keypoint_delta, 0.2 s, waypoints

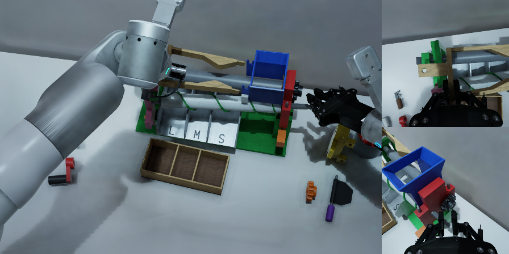R 232 873 554, -52 49 70, 80 0 60, 11. L -51 846 596, 6 86 51, 98 5 -20, 8. Camera 1043, 0 87 49, 100 0 0

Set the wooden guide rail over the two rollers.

R500500500504500503496500497 L500509501492499502508499498
